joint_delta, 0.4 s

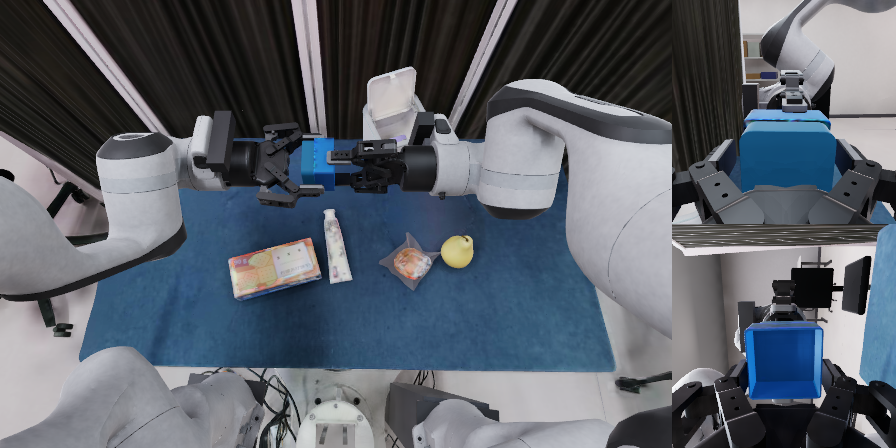R joints 23 -3 -17 -142 89 90 -96, 409 40 349, -10 100 0, 1 0 -100, 62. L joints -42 -14 51 -149 -81 97 94, 415 65 351, 9 -100 0, -100 -9 0, 85. Camera 116 -1 863, 36 6 -93, 10 -99 -2

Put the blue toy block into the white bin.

R496500499501499498508460 L500500500500500500500501
